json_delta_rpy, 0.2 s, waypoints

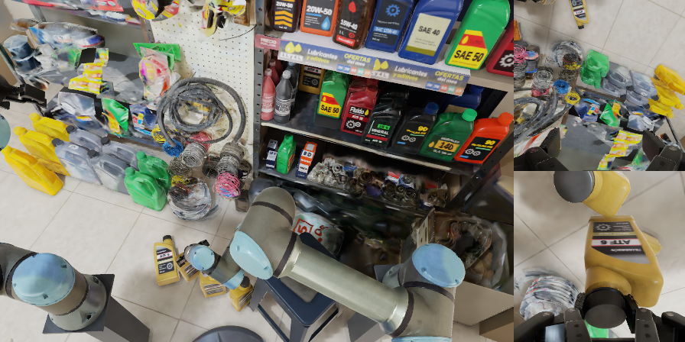R 270 227 312, 43 31 -85, -62 79 -3, 44. L 372 532 1026, 49 -2 -87, -1 100 -3, 88. Camera -293 -24 1635, 59 -2 -81, -3 -100 0

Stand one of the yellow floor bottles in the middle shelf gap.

{"right": {"position": {"x": 7.2, "y": -59.4, "z": 73.7}, "rotation": {"roll": 1.5, "pitch": -4.0, "yaw": -11.6}, "grip": 0.05}}
